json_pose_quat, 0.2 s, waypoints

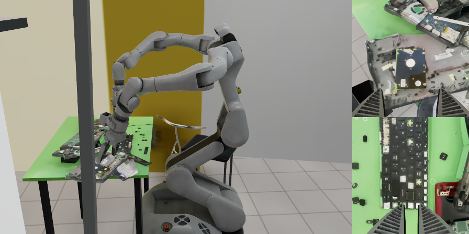R 411 -79 85, 1 0 -100, 100 5 1, 21. L 422 395 99, 36 -23 -91, -57 -82 -2, 87. Base. Camera 146 1843 822, -3 -94 -34, -100 3 0
{"right": {"position": [0.411, -0.079, 0.085], "rotation": [0.002, 0.689, 0.724, 0.004], "gripper": 0.021}, "left": {"position": [0.422, 0.395, 0.099], "rotation": [0.057, 0.930, -0.295, 0.210], "gripper": 0.087}, "base": [0.000, 0.000, 0.000]}

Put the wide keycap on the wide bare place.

{"right": {"position": [0.410, -0.078, 0.086], "rotation": [0.001, 0.690, 0.724, 0.004], "gripper": 0.020}, "left": {"rotation": [0.058, 0.931, -0.295, 0.209], "gripper": 0.088}}
